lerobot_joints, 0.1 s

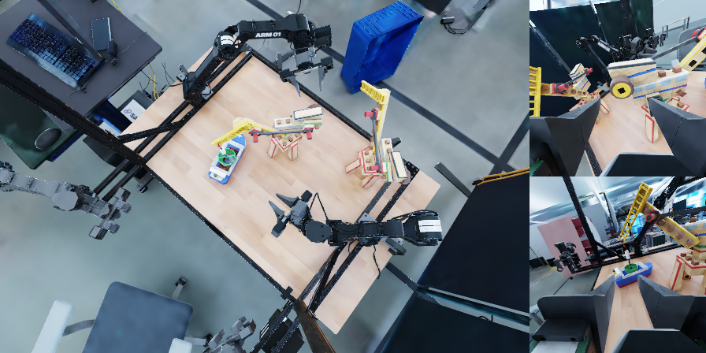R joints 43 73 23 43 41 19, -142 -126 213, 0 99 -11, 97 -2 -24, 32. L joints 49 129 124 -74 77 99, 231 26 272, -61 -75 -24, -68 65 -33, 69. Camera -271 -193 1109, 18 16 -97, 65 -76 0
{"right_j1.pos": 43.5, "right_j2.pos": 73.4, "right_j3.pos": 22.7, "right_j4.pos": 43.4, "right_j5.pos": 41.2, "right_j6.pos": 18.9, "right_grip.pos": 40, "left_j1.pos": 48.9, "left_j2.pos": 129.2, "left_j3.pos": 124.4, "left_j4.pos": -73.8, "left_j5.pos": 76.6, "left_j6.pos": 98.6, "left_grip.pos": 87}

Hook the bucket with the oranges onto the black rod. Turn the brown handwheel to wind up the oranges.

{"done": true}
